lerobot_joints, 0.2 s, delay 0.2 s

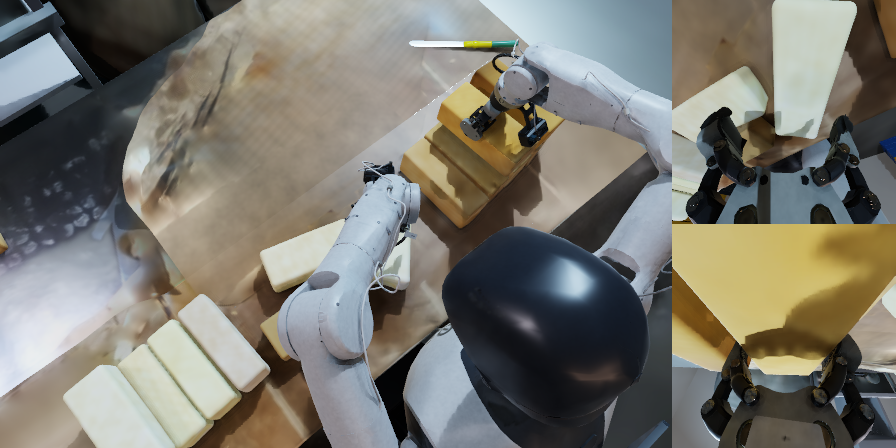R joints 69 -35 -79 -88 -149 -1 -59, 443 -464 177, 17 2 -98, -10 99 0, 106. L joints -38 -102 37 -77 -57 21 -49, 396 -104 135, 12 -9 -99, -66 -75 -1, 120. Camera 158 218 1257, 26 -21 -94, -62 -78 0
{"right_j1.pos": 69.1, "right_j2.pos": -34.7, "right_j3.pos": -79.5, "right_j4.pos": -88.0, "right_j5.pos": -149.2, "right_j6.pos": -0.6, "right_j7.pos": -59.0, "right_grip.pos": 88, "left_j1.pos": -37.7, "left_j2.pos": -102.0, "left_j3.pos": 37.1, "left_j4.pos": -76.6, "left_j5.pos": -56.7, "left_j6.pos": 20.8, "left_j7.pos": -48.9, "left_grip.pos": 100}

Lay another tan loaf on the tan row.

{"right_j1.pos": 69.0, "right_j2.pos": -34.9, "right_j3.pos": -79.4, "right_j4.pos": -88.0, "right_j5.pos": -149.1, "right_j6.pos": -0.5, "right_j7.pos": -59.0, "right_grip.pos": 54, "left_j1.pos": -33.3, "left_j2.pos": -107.2, "left_j3.pos": 34.2, "left_j4.pos": -69.0, "left_j5.pos": -52.8, "left_j6.pos": 21.1, "left_j7.pos": -51.0, "left_grip.pos": 100}
